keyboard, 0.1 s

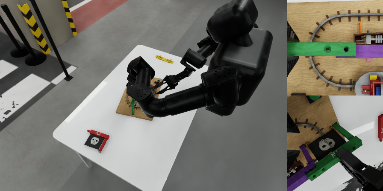R 85 914 780, -76 64 -10, -51 -49 71, 26. L -58 939 750, -1 100 9, 96 4 -26, 20. Camera 1082, 0 78 63, 100 0 0

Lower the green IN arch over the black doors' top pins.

L> f1 x20
